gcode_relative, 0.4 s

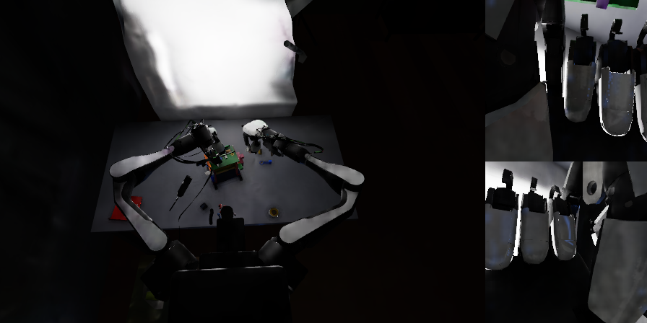R 472 -97 164, -23 59 -77, -93 -36 0, 21, tips 39 97 70, 41 49 76, 24 76 9, 40 74 -4, 55 72 -17. L 441 24 168, -9 -79 -61, 81 30 -50, 15, tips 33 -91 70, 32 -49 73, 19 -71 12, 33 -72 -1, 47 -71 -13. Camera -169 -33 1194, 48 -3 -88, -4 -100 1

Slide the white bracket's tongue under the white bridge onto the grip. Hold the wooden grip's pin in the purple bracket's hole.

T1 G91 G1 X-2.9 Y7.7 Z-1.4 A0.3 B-0.1 C0.1 S0.0
T2 G91 G1 X-0.4 Y1.4 Z0.0 A0.0 B0.0 C0.0 S0.0
